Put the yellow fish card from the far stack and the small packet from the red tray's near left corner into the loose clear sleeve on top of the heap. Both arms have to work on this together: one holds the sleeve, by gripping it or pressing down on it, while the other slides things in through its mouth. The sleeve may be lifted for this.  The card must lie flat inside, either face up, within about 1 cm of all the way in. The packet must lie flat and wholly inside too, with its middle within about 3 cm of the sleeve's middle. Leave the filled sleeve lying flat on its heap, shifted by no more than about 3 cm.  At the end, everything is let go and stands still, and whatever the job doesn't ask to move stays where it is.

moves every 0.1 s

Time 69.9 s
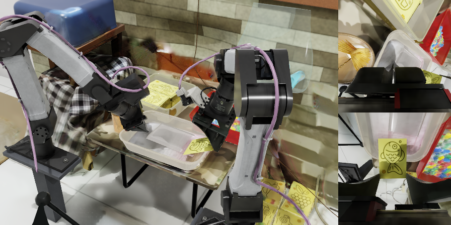C534 R535661457474596508538503592082 L482674489539569561587451500000

R502494506503499501490 L505497499
R502494506503499501490 L504497499
R501494505 L502499500
R500495504
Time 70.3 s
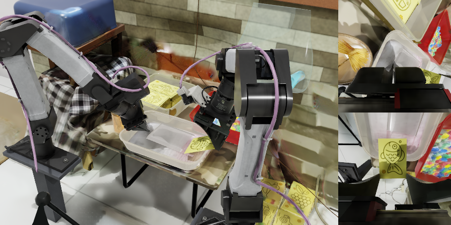C534 R536660458474596509538501593082 L483673490540568561586449500000

R499497502
R499498501
R499498500
hold
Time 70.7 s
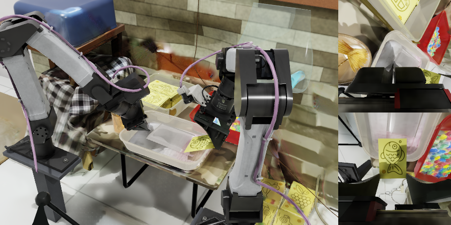C534 R536659459473596510537501593082 L484673490541568561586448500000

hold
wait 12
L501497500500500499500
L502494500500500498500
L505492498
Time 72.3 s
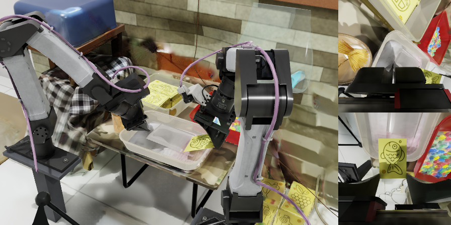C534 R535659459473596510537501593082 L483673490541568562586448500000

L509491495
L512490494
L516489494500499499500
L518489495
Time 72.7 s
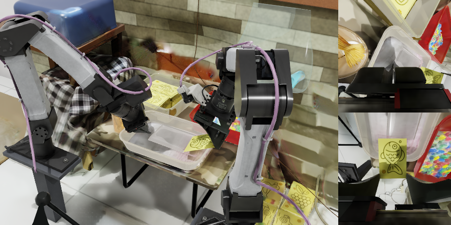C534 R535659459473596510537501593082 L485673487540569561587450500000

L518489496
L514493499
L510496501
L509497501
